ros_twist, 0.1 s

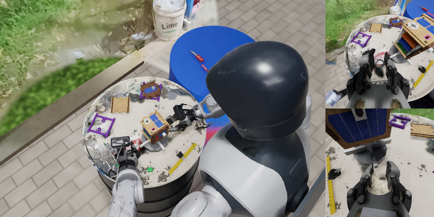R 386 -53 31, 45 82 -36, 87 -49 -2, 36. L 409 165 143, 72 -56 -41, -61 -79 1, 23. Camera -13 398 1192, 36 -37 -86, -72 -70 0

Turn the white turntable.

right_twist: {linear: {x: 0.009, y: 0.001, z: -0.003}, angular: {x: 0.02, y: 0.04, z: 0.16}}
right_gripper: {position: 0.036}
left_twist: {linear: {x: 0.000, y: 0.000, z: 0.000}, angular: {x: 0.00, y: 0.00, z: 0.00}}
left_gripper: {position: 0.024}
